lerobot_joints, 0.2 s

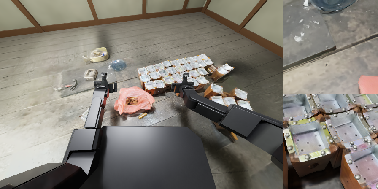R joints -26 38 62 -90 -52 -47 14, 607 -263 254, 84 -8 -53, -2 -99 11, 99. L joints 5 -8 0 87 -1 0 -33, 605 271 258, 85 10 -52, 2 -99 -15, 99. Torso joints 328. Base. Camera 216 25 769, 50 -1 -87, 0 -100 1
{"right_j1.pos": -26.2, "right_j2.pos": 38.4, "right_j3.pos": 62.5, "right_j4.pos": -89.5, "right_j5.pos": -52.1, "right_j6.pos": -47.3, "right_j7.pos": 14.0, "right_grip.pos": 99, "left_j1.pos": 5.0, "left_j2.pos": -7.9, "left_j3.pos": 0.5, "left_j4.pos": 86.6, "left_j5.pos": -0.8, "left_j6.pos": 0.1, "left_j7.pos": -33.3, "left_grip.pos": 99, "t1.pos": 327.9, "forward.pos": 0.0, "left.pos": 0.0, "turn_left.pos": 0.0}

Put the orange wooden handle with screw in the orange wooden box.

{"right_j1.pos": -27.3, "right_j2.pos": 39.1, "right_j3.pos": 64.6, "right_j4.pos": -89.7, "right_j5.pos": -54.0, "right_j6.pos": -48.5, "right_j7.pos": 12.9, "right_grip.pos": 99, "left_j1.pos": 5.0, "left_j2.pos": -7.9, "left_j3.pos": 0.5, "left_j4.pos": 86.6, "left_j5.pos": -0.8, "left_j6.pos": 0.1, "left_j7.pos": -33.3, "left_grip.pos": 99, "t1.pos": 327.9, "forward.pos": -0.2, "left.pos": -0.1, "turn_left.pos": 0.0}
